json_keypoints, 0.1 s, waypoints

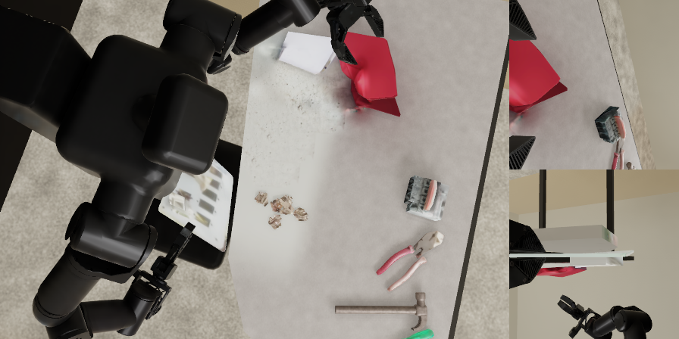R 56 -154 -37, 20 98 -2, 0 2 100, 5. L 366 443 175, 73 -31 -60, -38 -92 1, 103. Camera 267 -174 1364, -7 18 -98, 94 35 0
{"right": {"points": [31.4, -271.9, -35.0, 55.7, -154.7, -50.0, 55.7, -154.2, -24.5]}, "left": {"points": [278.3, 480.5, 247.9, 343.0, 386.4, 176.2, 389.8, 500.1, 174.8]}}

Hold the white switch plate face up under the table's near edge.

{"right": {"points": [44.5, -262.4, -57.2, 77.0, -147.3, -71.0, 77.2, -146.6, -51.0]}}
